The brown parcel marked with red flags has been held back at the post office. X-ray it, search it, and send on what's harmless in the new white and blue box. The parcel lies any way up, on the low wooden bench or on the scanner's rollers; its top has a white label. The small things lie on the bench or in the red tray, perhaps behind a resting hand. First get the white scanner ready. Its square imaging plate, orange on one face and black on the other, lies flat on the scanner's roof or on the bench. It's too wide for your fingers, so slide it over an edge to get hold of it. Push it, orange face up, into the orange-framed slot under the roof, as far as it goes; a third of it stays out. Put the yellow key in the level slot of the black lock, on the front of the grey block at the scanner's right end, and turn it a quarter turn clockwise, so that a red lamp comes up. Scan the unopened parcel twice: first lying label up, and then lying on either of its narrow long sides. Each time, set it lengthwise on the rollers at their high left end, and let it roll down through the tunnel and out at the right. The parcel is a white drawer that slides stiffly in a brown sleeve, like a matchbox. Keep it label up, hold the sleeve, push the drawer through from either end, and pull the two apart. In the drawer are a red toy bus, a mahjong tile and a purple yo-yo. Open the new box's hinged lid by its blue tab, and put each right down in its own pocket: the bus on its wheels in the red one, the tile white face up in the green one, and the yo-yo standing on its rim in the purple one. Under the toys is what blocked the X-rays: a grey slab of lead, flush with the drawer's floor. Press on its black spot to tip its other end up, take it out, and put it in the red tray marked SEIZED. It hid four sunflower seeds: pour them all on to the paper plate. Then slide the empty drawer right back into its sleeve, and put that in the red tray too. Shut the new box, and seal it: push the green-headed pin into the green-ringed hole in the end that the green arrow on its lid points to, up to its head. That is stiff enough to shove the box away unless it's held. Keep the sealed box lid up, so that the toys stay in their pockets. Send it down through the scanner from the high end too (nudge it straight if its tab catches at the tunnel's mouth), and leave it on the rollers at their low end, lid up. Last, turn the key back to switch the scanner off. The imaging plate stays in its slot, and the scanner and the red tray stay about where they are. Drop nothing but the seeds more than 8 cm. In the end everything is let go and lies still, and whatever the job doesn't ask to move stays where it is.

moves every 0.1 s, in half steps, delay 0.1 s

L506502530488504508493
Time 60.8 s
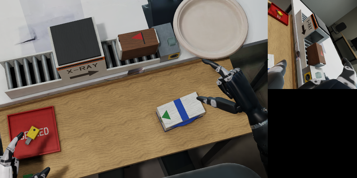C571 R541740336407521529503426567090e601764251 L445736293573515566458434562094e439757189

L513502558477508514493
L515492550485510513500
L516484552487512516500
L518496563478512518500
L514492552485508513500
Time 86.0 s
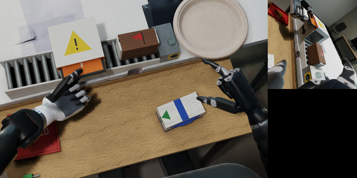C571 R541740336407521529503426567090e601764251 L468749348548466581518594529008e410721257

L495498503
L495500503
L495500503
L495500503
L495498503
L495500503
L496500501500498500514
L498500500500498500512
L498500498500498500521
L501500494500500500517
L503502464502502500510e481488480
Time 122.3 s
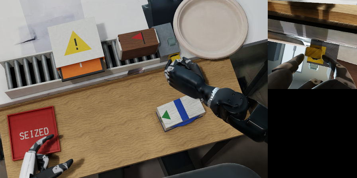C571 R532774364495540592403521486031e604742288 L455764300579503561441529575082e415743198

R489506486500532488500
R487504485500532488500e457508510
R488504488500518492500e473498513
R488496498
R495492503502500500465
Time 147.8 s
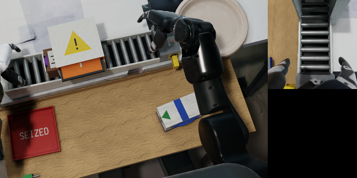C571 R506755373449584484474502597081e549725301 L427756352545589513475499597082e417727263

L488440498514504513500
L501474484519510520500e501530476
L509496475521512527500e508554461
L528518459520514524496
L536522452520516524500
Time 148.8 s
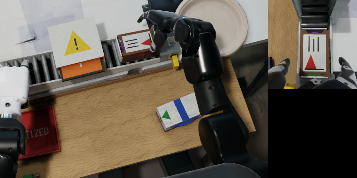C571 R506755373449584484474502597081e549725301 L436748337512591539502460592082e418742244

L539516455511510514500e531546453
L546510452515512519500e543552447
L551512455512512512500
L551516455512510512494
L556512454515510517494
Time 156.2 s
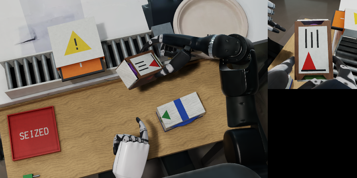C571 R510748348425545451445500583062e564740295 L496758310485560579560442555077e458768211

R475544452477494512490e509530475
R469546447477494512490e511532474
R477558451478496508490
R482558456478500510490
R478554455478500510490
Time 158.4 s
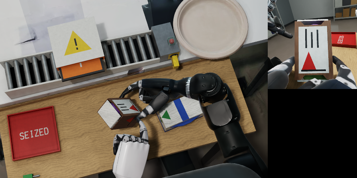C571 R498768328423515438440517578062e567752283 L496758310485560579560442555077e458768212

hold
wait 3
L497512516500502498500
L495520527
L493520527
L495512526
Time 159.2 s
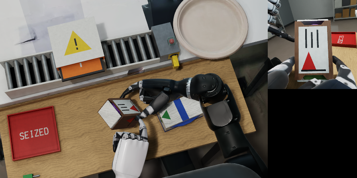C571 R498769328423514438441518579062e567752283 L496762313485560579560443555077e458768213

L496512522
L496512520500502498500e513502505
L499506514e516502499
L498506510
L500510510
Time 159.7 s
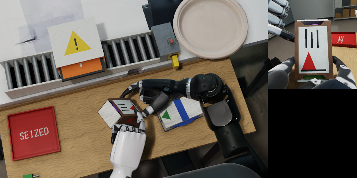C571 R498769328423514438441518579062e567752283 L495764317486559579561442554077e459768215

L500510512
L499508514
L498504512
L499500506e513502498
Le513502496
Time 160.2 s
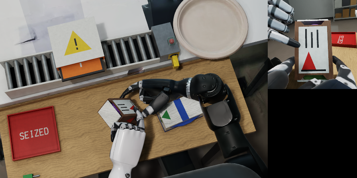C571 R498769328423514438441518579062e567752283 L495766319486560579561442554077e459768216

L502498500500500498460
L502500500500500500460
L502498500500500500460
L500498500500500500460
L502500500500500500460
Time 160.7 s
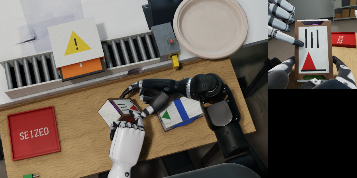C571 R498768328422514439441518579062e567752283 L494766320486560579560442555050e460769216

L502502500500500500460
hold
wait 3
R500500500500500500529
R500500500500500500529
R500500500500500500520
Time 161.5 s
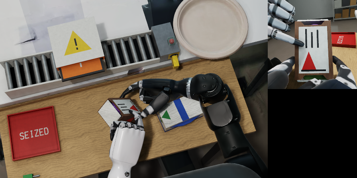C571 R498768328422514438441517579070e567752283 L494767320486560579560442555050e461769216

R500502500500500498505 L498494500
L498492502
L498494502
hold
R519498516
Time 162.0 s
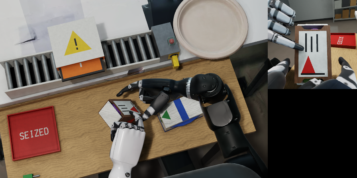C571 R498768328422514438441517579081e567752283 L495767319486561578560443555050e461769215

R537496530
R549492540
R552488545
R533470539511500494500e538472534 L473488493494498491490
R514454535521500488500e533472531 L448478484487494483490
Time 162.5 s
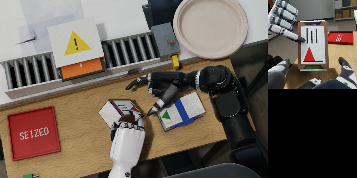C571 R504767333423514438440518578081e570748288 L495767319488562578559442555050e460769215

R507444538528500483500 L424470481485490481490e469494480
R505460527518500489500 L450484486490494490490
R503466527518502491500 L451482489490494490490
R502466531521502488500 L443480487485494485490
R501458535525502485500e519466530 L425470488485492483490
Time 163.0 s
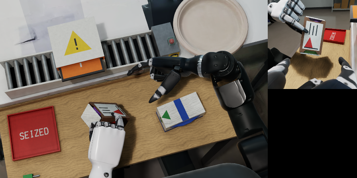C571 R505757340425532442442510580081e574743294 L481761315495573568546441566050e454767213

R501464527518500491500e520472524 L446478494494494491490
R508466532518502491496 L448478496491494492490
R509470540523504486500 L442476495485494485490
R506468542525504485500 L427466498487490485490
R505462550527506485500 L422462503487490483490
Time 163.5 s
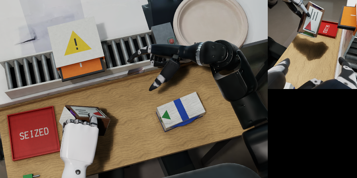C571 R504751346429547448443503582081e576737299 L469756314502580560535443574050e445765215

R507468556528508483500 L426466506483490480490e432470534
R507472550523506484500 L429466509486488487490e437470533
R511480559522510482500 L428466515486488487490
R517490570520516479500 L430468517483490480490
R513492560517514485500 L435472518486490487490
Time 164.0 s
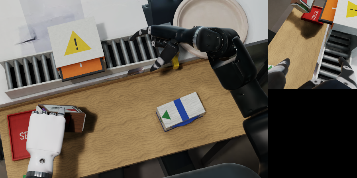C571 R506747360435568466450495586081e574729304 L452749315516587546517452586050e431758223

R515502558510516482494 L434474526484488487490
R520518563503522476494 L437478533479488480490
R515510548501518482500 L443478530487488485490
R510508534499518485500 L446478538487486485490
R512522533494522480500e458478506 L449486545478486479490
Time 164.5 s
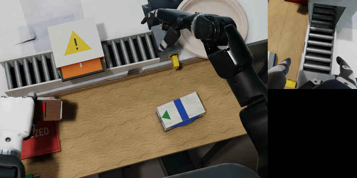C571 R511750372442579478463499593076e570722307 L440745321525590536503462593050e423750234

R508518522493516484500e461484503 L456486538485490485490
R488502500494502497500 L461484545489490486490e477460546
R487496495 L463494556481488480490e481454557
L466496548485488485490
L473496554487490485490
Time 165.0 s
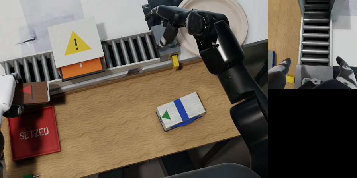C571 R512753375447582480470504595076e566719308 L431744332536590525488478597050e419742247

L480504563481490482490
Re487508493 L480506561481490482490
Re485510493 L491504557487492483490
R491504494 L496506552489494486490
R495504495 L499510547490494488490e506468542
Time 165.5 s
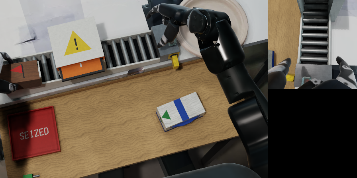C571 R512753375446582479469504595076e564720308 L426746345546587517477493597050e421734259

R506500503 L501506539492496490490e504470533
R506500503 L496504530493496495490
R504502501 L496502520
Re487510493 L500506510
Re485508493 L503514505
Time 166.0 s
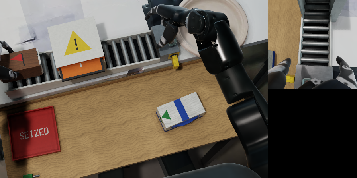C571 R512752375447583480470504595076e564720308 L425747351550586515473498596050e422730265

R493502495 L502518502
R497504495 L500520500498502498490
R504502501 L500522500
R504500501 L500522500
L502514500
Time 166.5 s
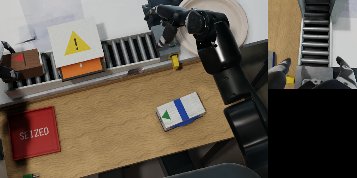C571 R512753375447582479469504595076e562721307 L426751352550585515474498596050e423731265

Re491506496 L502508498
Re491504496
R494500497
R498502500
hold
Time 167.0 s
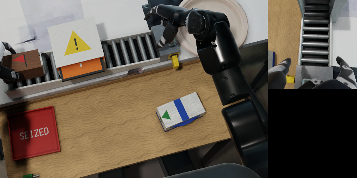C571 R512753375447582479469504595076e561721307 L426752352550585515474499597050e423731265

hold
hold
hold
hold
hold
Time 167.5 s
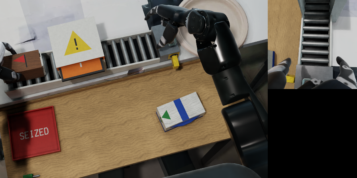C571 R512753375447582479469504595076e561721307 L426752352551585514474499597050e423731265

L501510504498500498490
L504522509499502496490
L505516507499502496528
L504504503500500498528
L500500500500500500522
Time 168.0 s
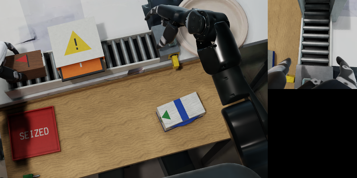C571 R512753375447582479469504595076e561721307 L427754354553584514475499597063e424732266

L498504498498500502506
L498506498
L498506498
L498504498
L493472497
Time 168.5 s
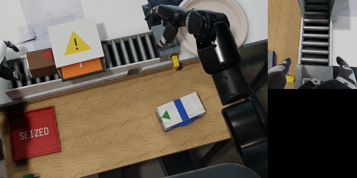C571 R512753375447582479469504595076e561721307 L427754354553584515475499597066e424731266

L485442495
L483438493502500498500
L488448489
L503484462500500492509
L516510438497500485509
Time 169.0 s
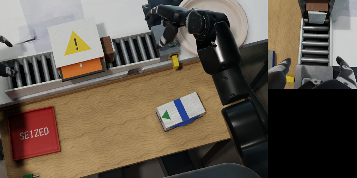C571 R512753375447582479469504595076e561721307 L426742351555582515476498597069e421729265

L516528426496500481506e474538434
L508526447496500487500e477522449
L505532452496498491508
L522536447497498483508
L532540439498498479506
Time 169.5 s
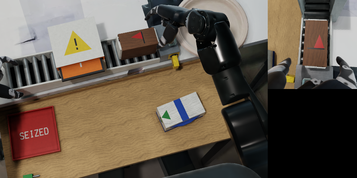C571 R512753375447582479469504595076e561721307 L430747338565574514476503597076e418736254

L521536455497498485500
L528540463497498483507
L538546461500498478507e516542450
L547552456501498476505e523548443
L525546464495498485500
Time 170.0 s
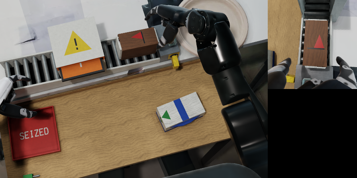C571 R512753375447582479469504595076e561721307 L437754329576564515476506597082e421744245

L532544472498498481505
L539546477501494476505
L552556471501494474500
L556564472499496471500
L555562478501496472500
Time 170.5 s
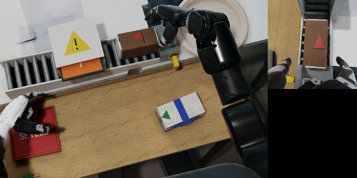C571 R512753375447582479469504595076e561721307 L448766323586547518475510596085e430755235

L550558483501496474500
L535544486499496482500
L530536492499496485500e547524489
L527530497500496488500e546520495
L529530497500498488500
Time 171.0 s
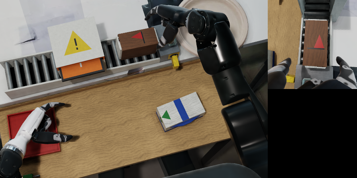C571 R512753375447582479469504595076e561721307 L457775321592533521474512596085e441762230

L523528496500498490500
L515522497500498492500
L513518496499498494500
L513514498501498494500
L513514498501498494500
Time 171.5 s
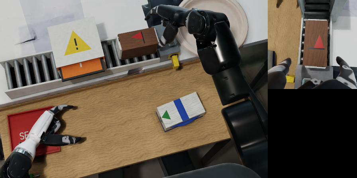C571 R512753375447582479469504595076e561721307 L461780320594528522474513596085e447764229

L513514498499498494500
L511514498499498494500
L506508499e520506502
L502504498e516504503
L502502498
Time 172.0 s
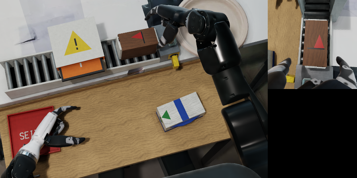C571 R512753375447582479469504595076e561721307 L463782320594524523473514595085e449765229

L502502498
L502504498
L500504498
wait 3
R498516502
R495532503
